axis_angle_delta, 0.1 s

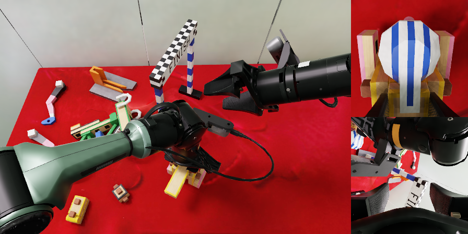R 285 -76 321, 25 79 -55, -9 59 80, 62. L 230 -8 115, -2 0 -100, -47 -88 1, 31. Camera 13 -3 693, 52 3 -85, -1 -100 -4

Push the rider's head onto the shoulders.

right position: 0.3 -0.5 -0.9; rotation: -0.51 0.70 -0.50 2.0; gripper: 6.2
left position: 0.5 -0.5 -1.5; rotation: 0.04 -0.32 0.95 2.9; gripper: 0.0
